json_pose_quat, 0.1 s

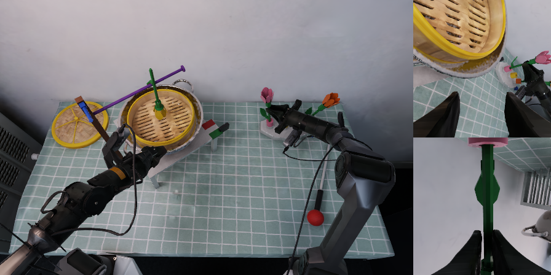R 509 -238 134, 62 74 -27, -78 61 -14, 8. L 273 122 252, 70 -48 -53, 19 -60 78, 39. Camera -17 -15 849, 50 1 -87, 1 -100 0
{"right": {"position": [0.509, -0.238, 0.134], "rotation": [0.567, -0.389, 0.695, 0.213], "gripper": 0.008}, "left": {"position": [0.273, 0.122, 0.252], "rotation": [0.375, 0.840, 0.247, 0.304], "gripper": 0.039}}

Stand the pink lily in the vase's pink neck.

{"right": {"rotation": [0.567, -0.388, 0.695, 0.212], "gripper": 0.004}, "left": {"rotation": [0.375, 0.841, 0.247, 0.303], "gripper": 0.040}}
